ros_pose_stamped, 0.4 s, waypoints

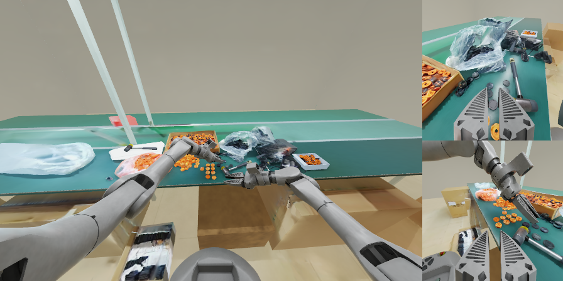R 523 -71 50, 31 84 -44, 94 -35 -1, 32. L 698 -46 52, 40 -63 -67, -85 -53 0, 29. Base. Camera 50 24 638, 84 0 -54, 0 -100 0
right_pose: {position: {x: 0.5226, y: -0.0710, z: 0.0500}, orientation: {x: -0.697, y: -0.483, z: -0.434, w: 0.306}}
right_gripper: {position: 0.0317}
left_pose: {position: {x: 0.6977, y: -0.0462, z: 0.0519}, orientation: {x: 0.799, y: -0.442, z: 0.357, w: 0.197}}
left_gripper: {position: 0.0295}
base: {forward: 0.0000, left: 0.0000, turn_left: 0.000}

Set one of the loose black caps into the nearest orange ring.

right_pose: {position: {x: 0.5225, y: -0.0710, z: 0.0499}, orientation: {x: -0.697, y: -0.482, z: -0.434, w: 0.306}}
right_gripper: {position: 0.0330}
left_pose: {position: {x: 0.7238, y: -0.0709, z: 0.0385}, orientation: {x: 0.827, y: -0.388, z: 0.369, w: 0.173}}
left_gripper: {position: 0.0308}
